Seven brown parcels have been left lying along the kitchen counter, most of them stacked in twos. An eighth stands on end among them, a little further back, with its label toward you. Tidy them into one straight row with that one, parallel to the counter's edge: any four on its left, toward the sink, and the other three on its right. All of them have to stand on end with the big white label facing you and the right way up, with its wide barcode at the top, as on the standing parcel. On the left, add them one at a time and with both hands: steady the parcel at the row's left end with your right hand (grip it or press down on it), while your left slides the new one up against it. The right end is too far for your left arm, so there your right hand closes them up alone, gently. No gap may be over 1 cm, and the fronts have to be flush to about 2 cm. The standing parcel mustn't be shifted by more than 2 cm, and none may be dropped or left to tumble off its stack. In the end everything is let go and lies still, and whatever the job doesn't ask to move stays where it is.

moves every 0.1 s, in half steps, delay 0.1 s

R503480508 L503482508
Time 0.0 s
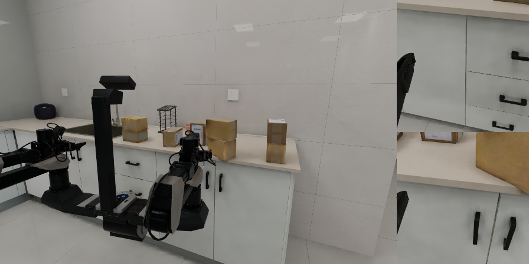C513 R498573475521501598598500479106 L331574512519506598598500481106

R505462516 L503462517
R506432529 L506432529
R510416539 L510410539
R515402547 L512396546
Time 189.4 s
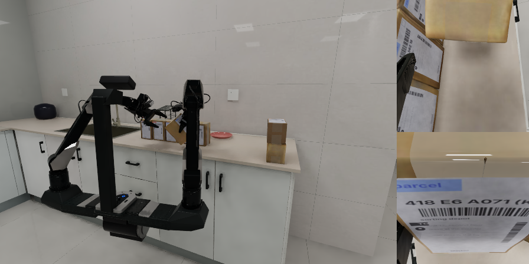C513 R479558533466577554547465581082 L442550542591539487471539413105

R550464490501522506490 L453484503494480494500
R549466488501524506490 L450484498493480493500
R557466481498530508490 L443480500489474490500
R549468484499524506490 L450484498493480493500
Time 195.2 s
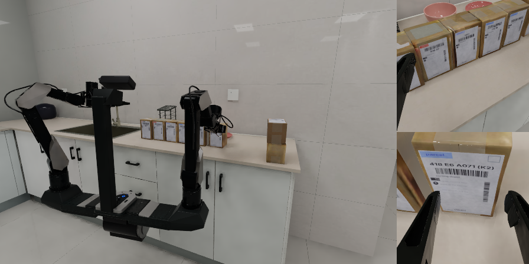C513 R528563535518533593598506479036 L395522539582509556556501417105

R576540481500484493465
R570542487499484491481
R572542498503484489500
R575536510508484483500
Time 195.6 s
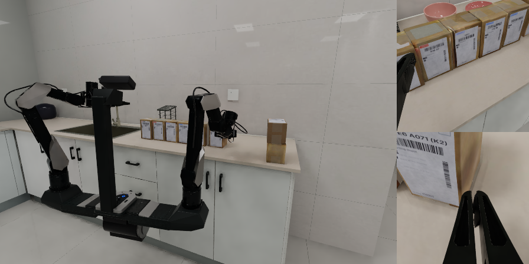C513 R540570533507530595600498493000 L395522539582509556556501417105

R553528510507492489500
R537528522504492495500
R527522540507484493500
R521528553502484499500
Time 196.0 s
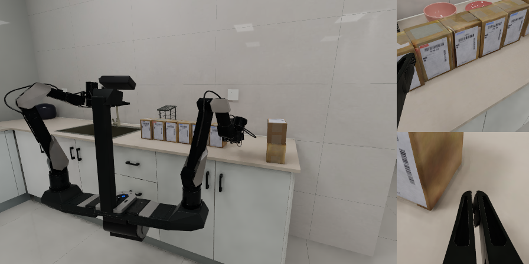C513 R548574538501525597600490502000 L395522539582509556556501417105

R510532550494488506500
R498522546495488508500
R495514538499488506500
R497510525498492504500
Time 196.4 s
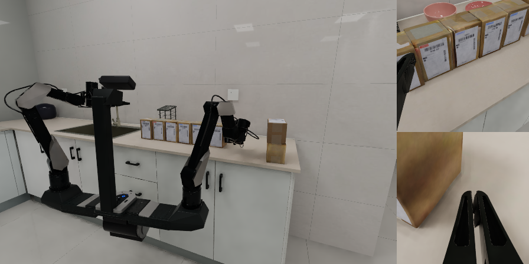C513 R549578546493527596599494509000 L395522539582509556556501417105

R497508521498494504500
R495504519498494504500
R494506518498494504500
R493506516498494504500
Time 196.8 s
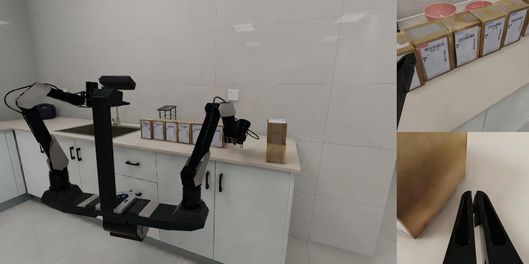C513 R548580549490529595599497512000 L395522539582509556556501417105

R493506516498494504500
R493504516498496504500
R494504513498496504500
R496502509
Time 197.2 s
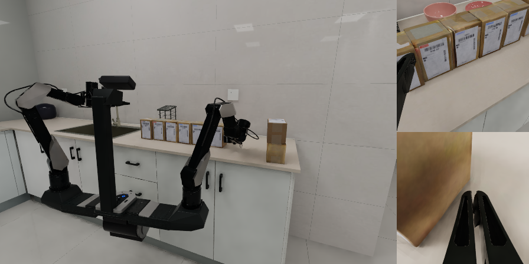C513 R547581552486531594599500514000 L395522539582509556556501417105

R500500504
hold
hold
hold
hold
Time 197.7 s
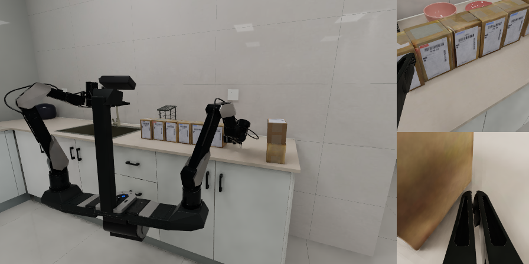C513 R547581553486531594599500515000 L395522539582509556556501417105

hold
R488500507
R474498516
R467498518
R466500517
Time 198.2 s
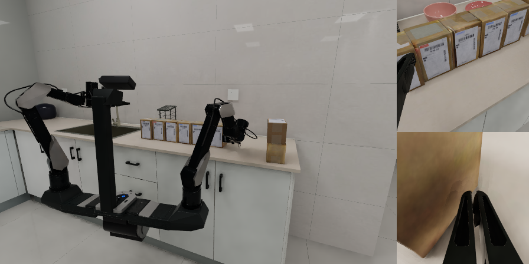C513 R543582555485531594599501516000 L395522539582509556556501417105

R481498507
R481496507
R481496507
R477494509
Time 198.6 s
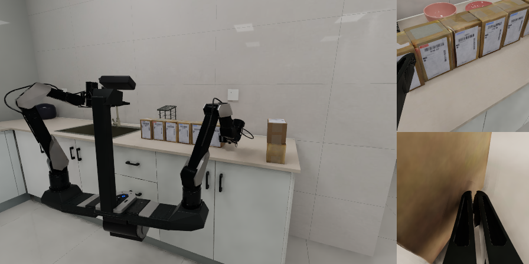C513 R540582557485531594599501515000 L395522539582509556556501417105

R484496505
R488496503
R488496503
R484496505
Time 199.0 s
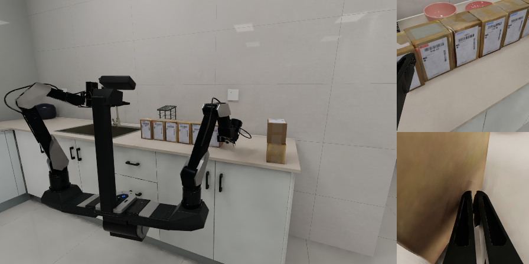C513 R538582558486531594599501515000 L395522539582509556556501417105

R481494507
R483494506
R485494502
R489494502
